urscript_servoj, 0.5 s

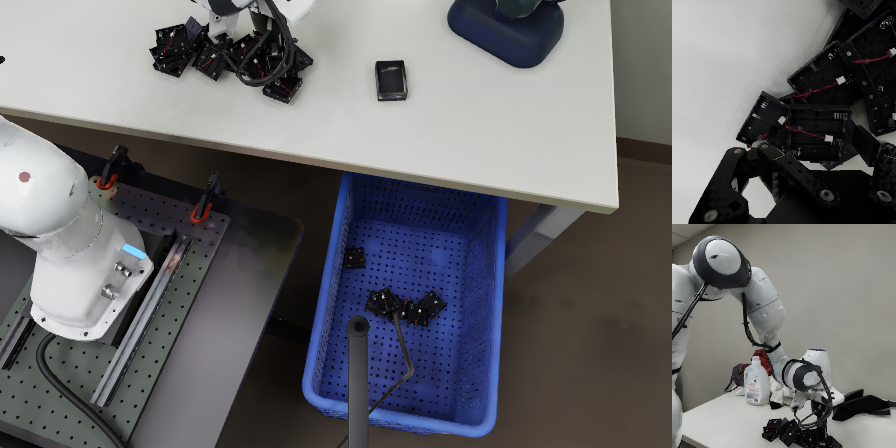R joints -10 14 -9 -140 2 155 46, 464 -167 44, 1 -1 -100, 93 37 1, 79. Camera -152 -481 831, 37 12 -92, 30 -95 0
servoj([-0.1766, 0.2373, -0.1629, -2.4390, 0.0420, 2.6990, 0.7980])
rq_move(29)

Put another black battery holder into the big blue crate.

servoj([-0.1921, 0.2508, -0.1512, -2.4272, 0.0741, 2.6983, 0.7573])
rq_move(30)
